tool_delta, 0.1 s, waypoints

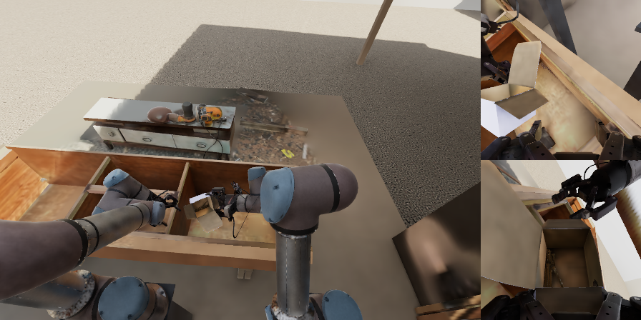R -122 889 508, -86 43 27, -21 -80 57, 77. L -274 877 419, 51 86 -6, -63 33 -70, 78. Camera 1329, 3 75 66, 100 -3 0

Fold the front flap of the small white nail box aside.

R501500500501500501499 L499486510498498499499
